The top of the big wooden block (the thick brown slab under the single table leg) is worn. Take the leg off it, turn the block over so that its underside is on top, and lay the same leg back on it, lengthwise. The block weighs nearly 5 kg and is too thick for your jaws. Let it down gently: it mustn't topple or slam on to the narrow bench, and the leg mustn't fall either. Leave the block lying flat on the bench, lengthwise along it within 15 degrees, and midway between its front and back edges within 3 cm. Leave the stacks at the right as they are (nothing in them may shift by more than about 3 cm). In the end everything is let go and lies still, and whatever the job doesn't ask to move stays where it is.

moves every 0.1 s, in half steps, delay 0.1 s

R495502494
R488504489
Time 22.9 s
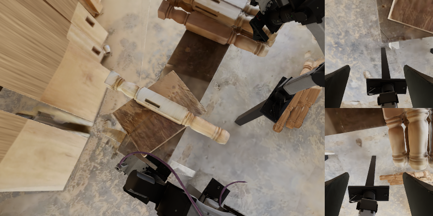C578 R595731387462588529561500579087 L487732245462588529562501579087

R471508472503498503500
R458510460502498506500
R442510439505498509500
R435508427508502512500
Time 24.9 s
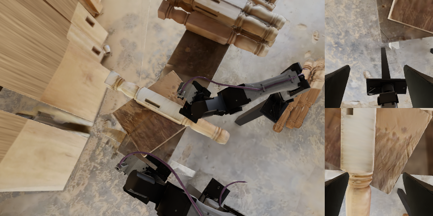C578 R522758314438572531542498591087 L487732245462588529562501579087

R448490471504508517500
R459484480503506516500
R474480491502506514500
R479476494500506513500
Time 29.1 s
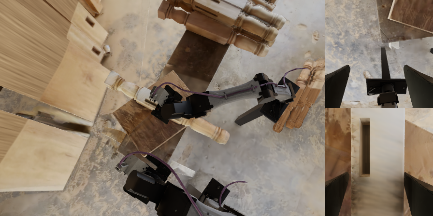C578 R497776319436569534546499589087 L487732245462588529562501579087

hold
hold
R500500500500500500460
R500500500500500500460
R500500500498500501460
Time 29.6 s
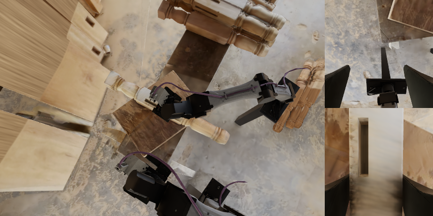C578 R497776320436569535546498589066 L487732245462588529562501579087

R499500496497500500460
R499500496497500500460
R499498496498500501460
R499490496
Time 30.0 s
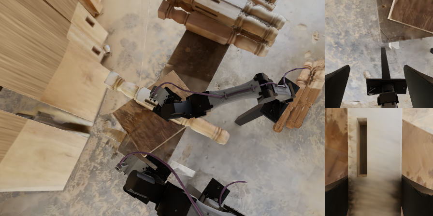C578 R497776320436569535546498589067 L487732245462588529562501579087

R499480496
R503462495
R506442492
R509434489
R505424490499500508490
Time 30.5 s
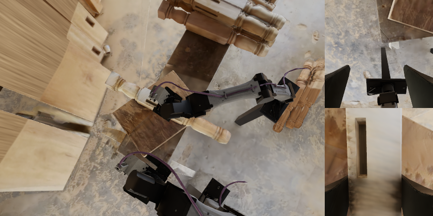C578 R499776320440573534547497588067 L487732245462588529562501579087

R498424494500500513490
R493424495500500516490
R490424495502500517490
R490424495502500517490
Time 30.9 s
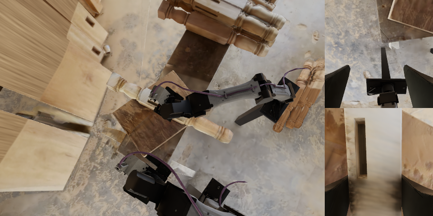C578 R500776320442574534547497588067 L487732245462588529562501579087

R490424495502500517490
R490424495502500517490
R489426496503500519490
R485428497503502521490
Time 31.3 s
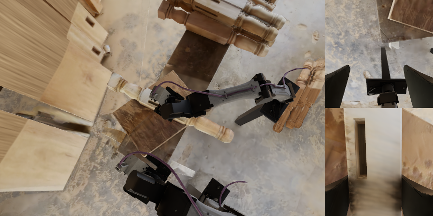C578 R501775319443575533546496589066 L487732245462588529562501579087

R484432500501502520490
R487436506501504520490
R489444512503506516490
R499454514503506510490
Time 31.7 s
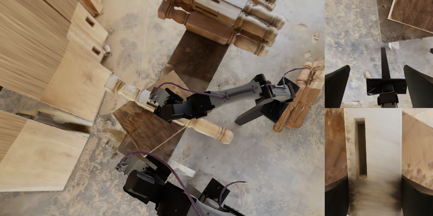C578 R499772317439572532545498589066 L487732245462588529562501579087

R503462513502504509490
R502472509500502506490
R504478505
R505482503
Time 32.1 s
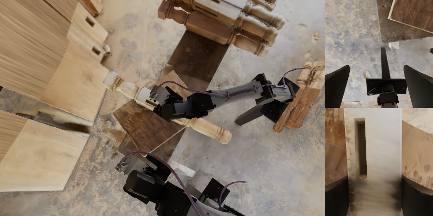C578 R499769318437570534546498589066 L487732245462588529562501579087

R506488500
R504494502
hold
R502506499
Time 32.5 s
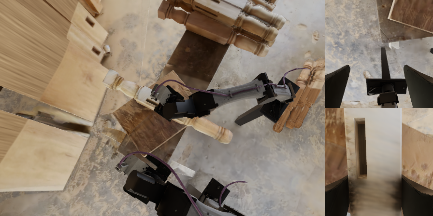C578 R499766318436569534546499589066 L487732245462588529562501579087

R502508499
R502510499
R502510499
R505508509
R510506518
R522502544
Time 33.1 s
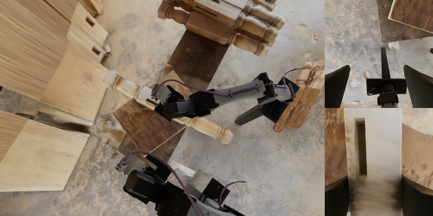C578 R500767319437570534546499589066 L487732245462588529562501579087

R532496568
R528494563
R529494570
R530502569
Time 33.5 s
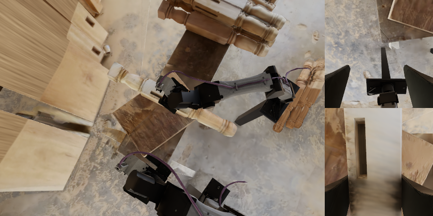C578 R504764329436569535548500588066 L487732245462588529562501579087

R537512568500494497490
R543520571500492494490
R541522573500490494490
R540524571499488493490
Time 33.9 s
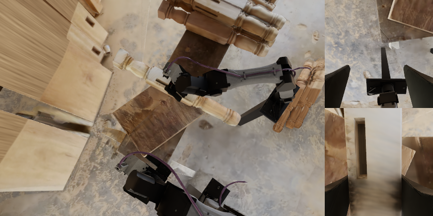C578 R511763342436568535548500588066 L487732245462588529562501579087

R537524568498488494490
R538526565498486494490
R535528562496486495490
R537528561496484495490
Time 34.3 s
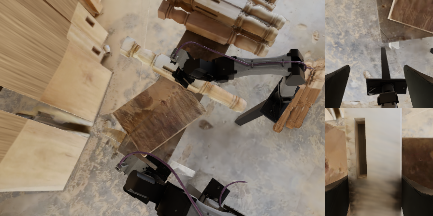C578 R518764356436568536548499588067 L487732245462588529562501579087

R534530561496484495490
R534530558496482495490
R533534556493482495490
R531536555493482495490
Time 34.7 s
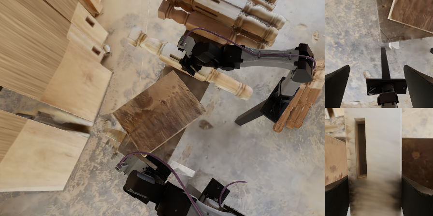C578 R526765370436568535547498588067 L487732245462588529562501579087

R527538553492482497490
R526542552493482498490
R526546549492482499490
R528548547492482499490
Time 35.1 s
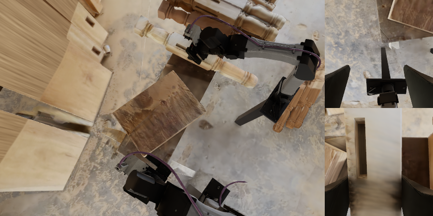C578 R533767383436568536547497588067 L487732245462588529562501579087

R526552546490482498490
R523554546490482501490
R522554544490480501490
R521564540490480501490
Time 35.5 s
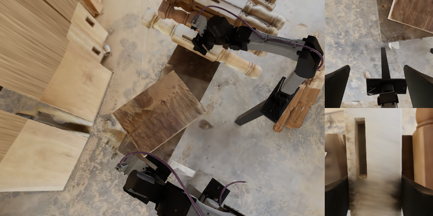C578 R540771396437568537548496588067 L487732245462588529562501579087

R517574535487480500490
R508576519487480500490
R500596506486478499490
R493616495483478499490
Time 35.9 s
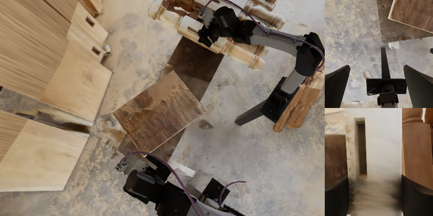C578 R546774406436566540548494587067 L487732245462588529562501579087

R490616485480478496490
R490628477478480493490
R492628472478482493490
R491622474479482494490
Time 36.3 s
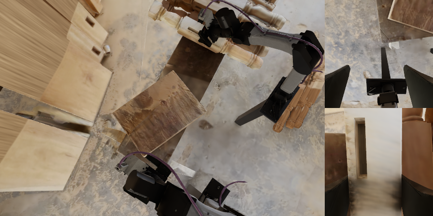C578 R546782408435565538546494589067 L487732245462588529562501579087

R491604474479484494490
R492598475479484494490
R492592475480484496490
R492592475482484497490
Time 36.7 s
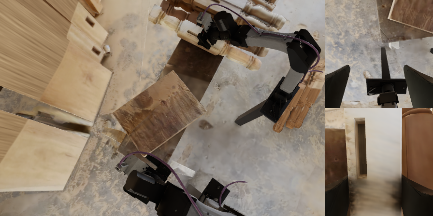C578 R546787408435566538546494589067 L487732245462588529562501579087

R492594472480484496490
R494596471479484494490
R494598468479484494490
R494592468479484494490
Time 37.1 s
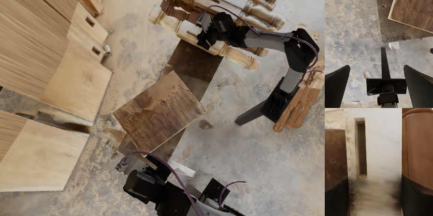C578 R545790408434565538546494589067 L487732245462588529562501579087

R494586468479484494490
R495582470480484496490
R492580470480484496490
R494578468480486496490
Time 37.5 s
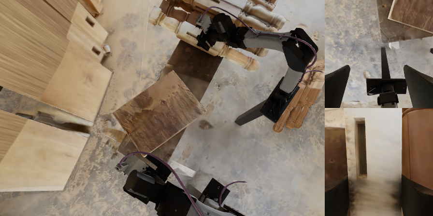C578 R545791408435565538546494589067 L487732245462588529562501579087

R495578470479486494490
R495578470479486494490
R494578468480486496490
R495570470480486496490
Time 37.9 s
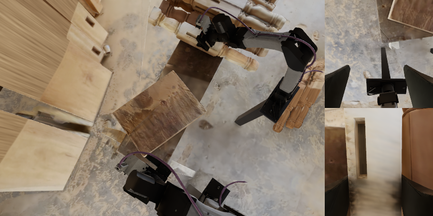C578 R545794408434566536545495589067 L487732245462588529562501579087

R498554473483488496490
R497532479487490498490
R500520484492494499490
R500514487494494500490
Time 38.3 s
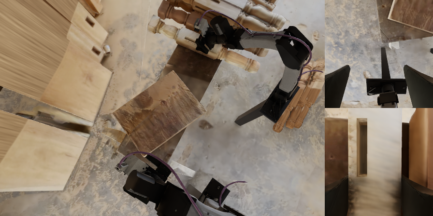C578 R545799406434568531542499591066 L487732245462588529562501579087

R500514487494496500490
R501514489496496498490
R501514489
R502514490
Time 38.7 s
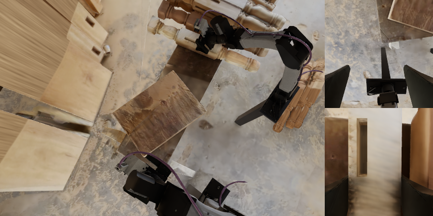C578 R544799406433568530540500592066 L487732245462588529562501579087

R503514492
R505514493495500497522 L496506498500500497500
R505514493495500497522 L493512498
R506514495496502495519 L482528494499500490500
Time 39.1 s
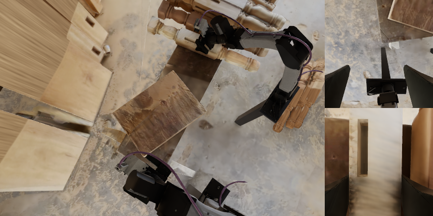C578 R543798405431567527538502593086 L487732244462588529562501579087

R511516501499506493500 L474542491501500486500
R514516504499506493500 L460564490502500477500
R512516505499506493500 L453576488503502473500
R515506503499506493500 L444590487505502466500
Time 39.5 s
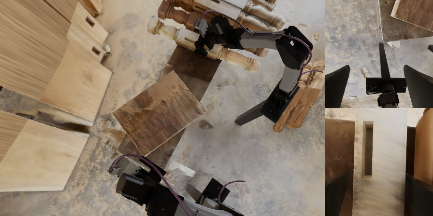C578 R543798404431567526538503593086 L481741242471592527559495581087

R517496501500504494500 L443598486507502465500
R523466496 L440602486508504464500
R528436492 L440602486508504464500
R525402483507498505500 L436600487510504465500
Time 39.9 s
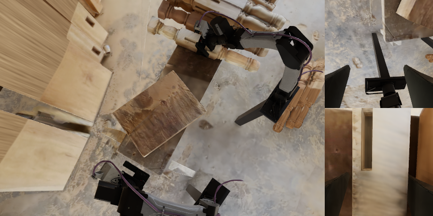C578 R547799402435572524539504592086 L471759238492596527554482582087

R521382479509494511500 L431594488510502468500
R504398462507478515500 L434586488509502474500
R486418446506462519500 L440584488509502477500
R465444425502444524500 L451588492508502482500
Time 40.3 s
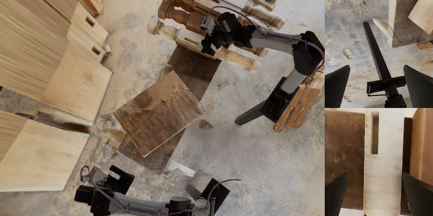C578 R549784398431569523534503594086 L461778235511595528548470582087

R452460407501430526500 L457590492510500487500
R442468392501422528500 L468592496509500492500
R441470385500416531500 L470596499509500498500
R441476385500416531500 L486600502507502496500
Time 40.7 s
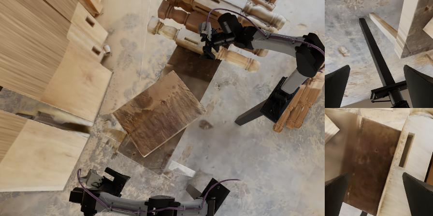C578 R541779385419559497502506600086 L455794233516594529546466582087

R442482386499414530500 L504612502505502493500
R442488392499414530500 L510618499505502493500
R441480400499416533500 L513616500505500493500
R450496414500418531500 L511614501505500493500
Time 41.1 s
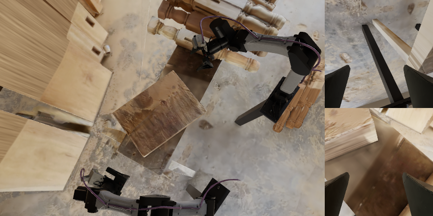C578 R532781369422550463462509592086 L454813233516594530547466582087

R459514425501420528500 L511614501505500493500
R469534442501428526500 L513608500503500492500
R472540455504434526500 L513600500505500493500
R474528467505446527500 L511582501505500493500
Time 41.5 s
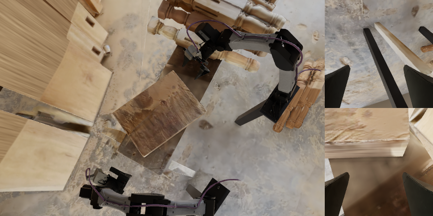C578 R529790359439546436433514573086 L455830233517594530546466582087

R471514475508456530500 L513568500505500496500
R472496482508470530500 L510550499505500496500
R475488487505478527500 L508536501505500496500
R484486490501486520500 L507522499505500496500
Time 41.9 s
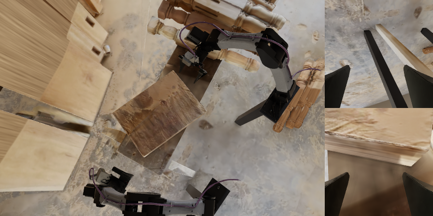C578 R527794357447544428422507562086 L456839233519594530546465582087

R486488493499490514500 L504516502
R489488494498492510500 L501510502
R491488492498494510500 L501510502
R489488494498494510500 L501510502
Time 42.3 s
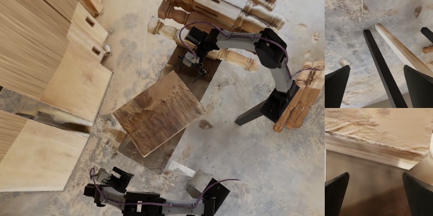C578 R527793357448543427420505560086 L456839233519594530546465582087

R491488492497496508500 L501510502
R492490494498496507500 L500508500
R495494494
R496496498
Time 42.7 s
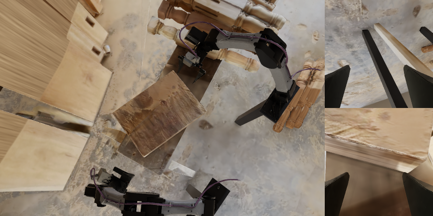C578 R526792356448541425419503558086 L457841233520593531545463581087

L496498501
L496498501
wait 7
R499502490
R495502475
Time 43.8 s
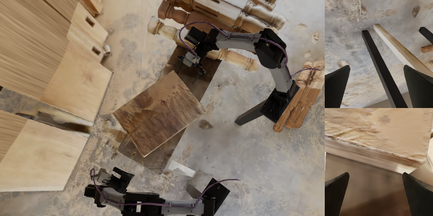C578 R525792356447540425419500558087 L456841233520593532545463581087

R499498456493494498500
R510496438486490493500
R515486429482484497500
R517480412476478500500
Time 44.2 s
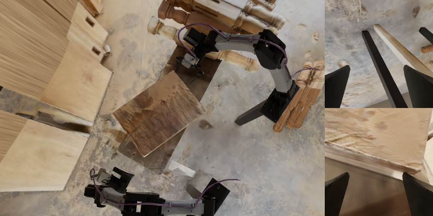C578 R523792354447540425418499558087 L456840233520593532545463581087

R516472399471472504500
R515466392469468510500
R496466390473468515500
R479466389476470518500
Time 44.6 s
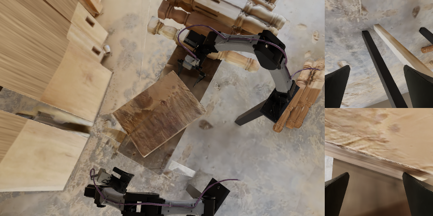C578 R526791350451538421416506555087 L456840233520593532545463581087

R466466381477470517500
R463466374479468515500
R464464370478468514500
R466464368479468513500
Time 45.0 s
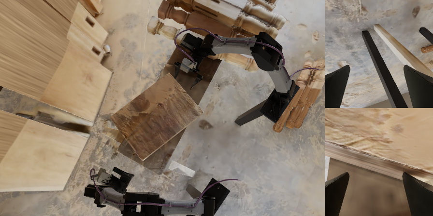C578 R521792346453536420414502552086 L456840233520593532545463581087

R469464369478470511500
R470464370478470508500
R473466370480470507500
R474468372480470507500
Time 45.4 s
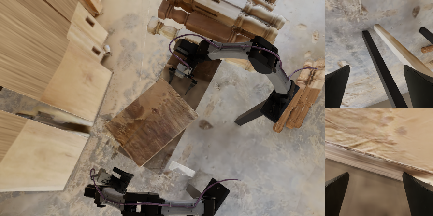C578 R514791339454535418413501549086 L456840233520593532545463581087

R474470372481468508500
R475470366481468508500
R475470363482468507500
R478472364482468507500
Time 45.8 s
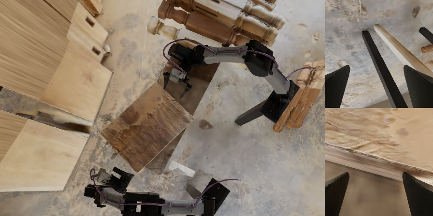C578 R508792334455533417412500547086 L456840233520593532545463581087

R481472364484468506500
R483474364484468506500
R486474367484468506500
R485474366487468506500
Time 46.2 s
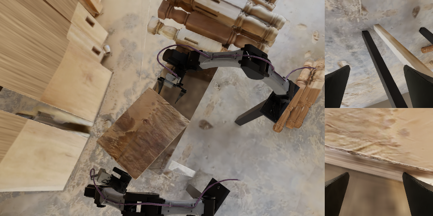C578 R502791328457533416411499546086 L456840233520593532545463581087

R485476360485468505500
R485478357487470506500
R490478356487470503500
R499480361487470500500
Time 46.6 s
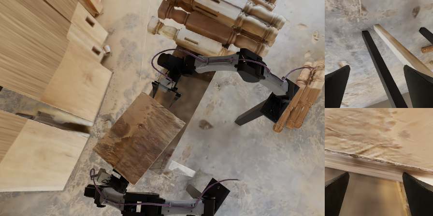C578 R495791323457532416411497545086 L456840233520593532545463581087

R506480366487470500500
R517480375486470502500
R518482377486468502500
R517482372486468502500
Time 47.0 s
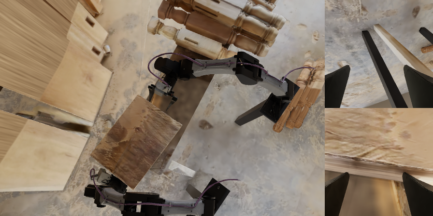C578 R493791320456532416411498546086 L456840233520593532545463581087

R514482369487468503500
R514482366489468502500
R515482364489466502500
R519482365487466503500
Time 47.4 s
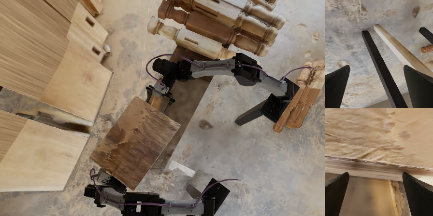C578 R490791319456533417411497546086 L456840233520593532545463581087

R525482370486466502500
R531482373486466502500
R532482375486466502500
R532482375486466502500
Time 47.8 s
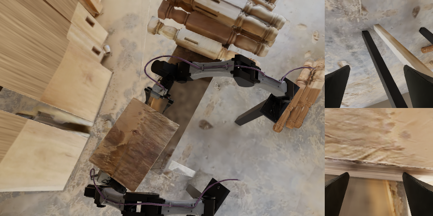C578 R489791318455533417411497546086 L456840233520593532545463581087

R500500500500500500500
hold
R501500492
R501498492
R501500492
R501498492
R501498492
R501500492
R501500492
R501500492
R501500492
R502500493
R502500493
R502500493
R502500493
R500500494 L498500504
R502500493 L495500507
R500500494 L492500512500504500500
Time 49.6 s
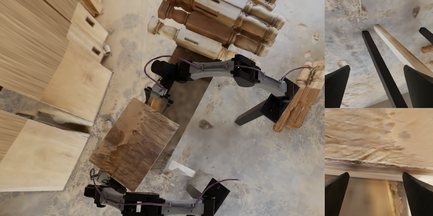C578 R489791318455533417411497546086 L455840233519593532546463581087

R502500493 L492502515
R500498494 L496506514
R502500493 L502506517499506496500
R502500493 L503506521499506496500
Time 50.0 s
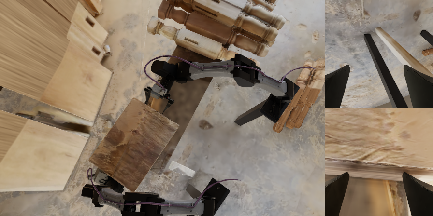C578 R489791318455533417411497546086 L452840234517593532547464581087

R500500494 L501504523499506496500
R502498493 L500504521500506497500
R500498494 L499506520500506497500
R500500494 L500506518499506496500
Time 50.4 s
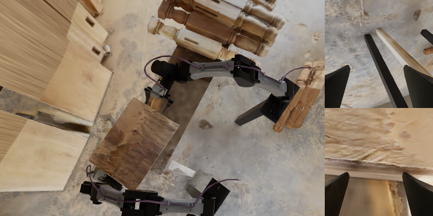C578 R489791318455533417411497546086 L450840237518593532548464580087

R502500493 L500506521499506496500
R500498494 L501506523499506496500
R502500493 L500504521500506497500
R500498494 L501504520500506497500
